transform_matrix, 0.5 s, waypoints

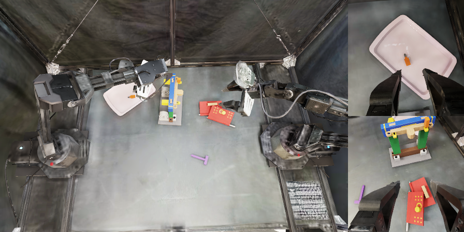R 150 -176 202, 24 73 -64, 94 -33 -1, 50. L 254 166 103, 15 55 -82, 99 -15 8, 36. Camera -171 24 869, 35 -2 -94, -4 -100 1
right matrix: 0.220 0.945 0.242 0.150 0.603 -0.327 0.727 -0.176 0.767 -0.014 -0.642 0.202; gripper: 0.050
left matrix: 0.074 0.986 0.152 0.254 0.824 -0.146 0.547 0.166 0.561 0.085 -0.823 0.103; gripper: 0.036

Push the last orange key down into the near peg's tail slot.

right matrix: 0.221 0.945 0.241 0.150 0.604 -0.327 0.727 -0.176 0.766 -0.014 -0.643 0.201
left matrix: -0.089 0.995 -0.046 0.264 0.864 0.100 0.493 0.160 0.495 0.004 -0.869 0.075; gripper: 0.037
